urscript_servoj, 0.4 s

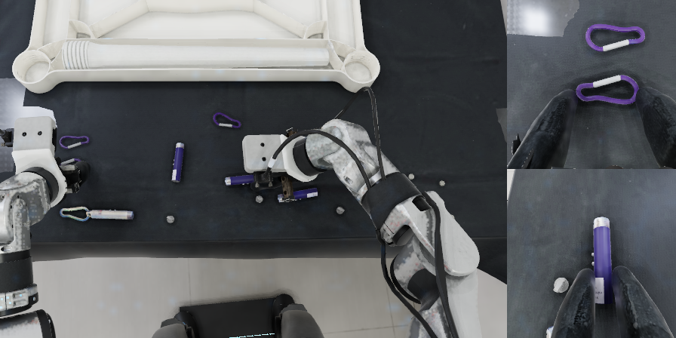R joints -71 -39 61 39 24 6 61, 323 -49 16, -1 63 -77, 100 1 -1, 13. L joints -50 38 2 20 -34 74 -1, 367 242 19, 48 -2 -88, -3 -100 1, 47. Camera 149 -8 719, 26 -5 -96, -11 -99 3
servoj([-1.2357, -0.6881, 1.0582, 0.6741, 0.4244, 0.1093, 1.0582]) # right
rq_move(214) # right
servoj([-0.8724, 0.6584, 0.0285, 0.3547, -0.5959, 1.2857, -0.0189]) # left
rq_move(103) # left

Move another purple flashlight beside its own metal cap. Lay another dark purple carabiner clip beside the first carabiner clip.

servoj([-1.2308, -0.6902, 1.0489, 0.6808, 0.4293, 0.1040, 1.0555]) # right
rq_move(255) # right
rq_move(124) # left
